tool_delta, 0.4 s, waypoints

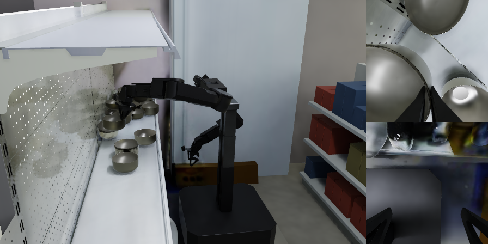R 55 1157 2297, -34 94 -4, -13 -1 99, 99. L -345 639 1820, -26 97 1, 67 17 73, 8. Base. Camera 795, 0 34 94, 100 0 0

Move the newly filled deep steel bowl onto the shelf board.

R500500500500500500500 L485508552500496500492 B500500500
